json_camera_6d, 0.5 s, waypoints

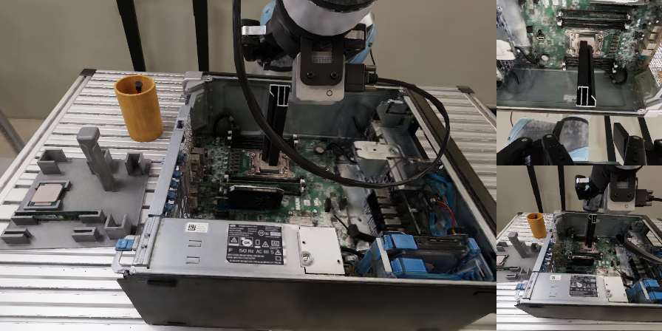R 57 -144 416, -3 -1 100, -100 -4 -3, 58. Camera 470, 5 -70 -72
{"arm": {"position": [0.057, -0.144, 0.416], "rotation": [-0.041, 0.999, 0.012, -0.999, -0.040, -0.027], "gripper": 0.058}}

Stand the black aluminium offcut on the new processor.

{"done": true}
